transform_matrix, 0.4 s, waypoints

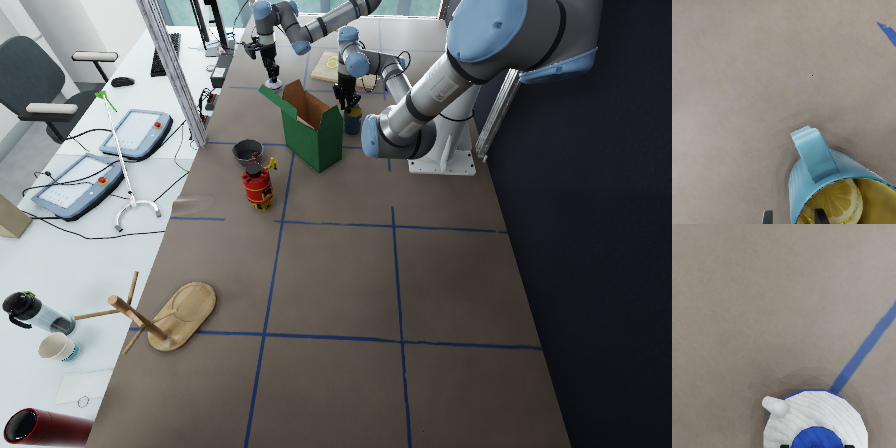R 738 -407 59, -1 0 -100, 57 -82 0, 40. L 383 -146 90, 0 0 -100, -76 65 0, 32. Camera 397 1103 1008, 1 -57 -82, -100 -3 1
right matrix: 0.824 0.566 -0.007 0.738 0.566 -0.824 0.000 -0.407 -0.006 -0.004 -1.000 0.059; gripper: 0.040
left matrix: -0.654 -0.757 0.000 0.383 -0.757 0.654 -0.002 -0.146 0.001 -0.001 -1.000 0.090; gripper: 0.032

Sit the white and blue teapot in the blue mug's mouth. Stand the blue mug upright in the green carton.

right matrix: 0.824 0.567 -0.008 0.738 0.567 -0.824 0.000 -0.407 -0.007 -0.004 -1.000 0.057
left matrix: -0.654 -0.756 0.000 0.383 -0.756 0.654 -0.001 -0.145 0.001 0.000 -1.000 0.087
